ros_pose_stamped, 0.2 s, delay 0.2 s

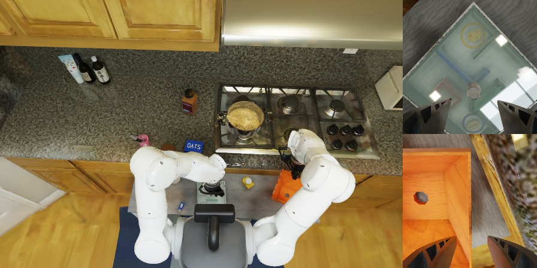R 344 -437 45, -11 -23 -97, 89 -45 1, 28. L 260 -4 0, 1 -4 -100, -71 -71 2, 45. Camera -99 27 1172, 51 2 -86, 2 -100 -1
right_pose: {position: {x: 0.3444, y: -0.4371, z: 0.0453}, orientation: {x: 0.843, y: 0.521, z: -0.109, w: 0.072}}
right_gripper: {position: 0.0277}
left_pose: {position: {x: 0.2598, y: -0.0042, z: -0.0003}, orientation: {x: 0.924, y: -0.382, z: 0.010, w: 0.015}}
left_gripper: {position: 0.0446}

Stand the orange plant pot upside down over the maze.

right_pose: {position: {x: 0.3417, y: -0.4402, z: 0.0307}, orientation: {x: 0.844, y: 0.521, z: -0.110, w: 0.070}}
right_gripper: {position: 0.0268}
left_pose: {position: {x: 0.2704, y: 0.0007, z: 0.0162}, orientation: {x: 0.917, y: -0.391, z: 0.028, w: 0.074}}
left_gripper: {position: 0.0445}
